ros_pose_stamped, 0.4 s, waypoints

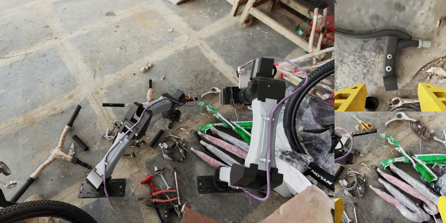R 277 -317 488, 47 0 -88, -3 -100 -1, 93. L 407 -70 84, 13 -7 -99, -35 -94 2, 50. Camera -130 -30 1123, 49 -1 -87, -3 -100 -1
right_pose: {position: {x: 0.2774, y: -0.3170, z: 0.4884}, orientation: {x: -0.971, y: 0.014, z: -0.240, w: 0.002}}
right_gripper: {position: 0.0930}
left_pose: {position: {x: 0.4075, y: -0.0696, z: 0.0839}, orientation: {x: 0.981, y: -0.179, z: 0.073, w: 0.024}}
left_gripper: {position: 0.0499}

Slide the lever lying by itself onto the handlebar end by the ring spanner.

right_pose: {position: {x: 0.2774, y: -0.3169, z: 0.4884}, orientation: {x: -0.971, y: 0.014, z: -0.240, w: 0.002}}
left_pose: {position: {x: 0.4205, y: -0.0762, z: 0.0139}, orientation: {x: 0.974, y: -0.212, z: 0.081, w: 0.028}}
left_gripper: {position: 0.0487}
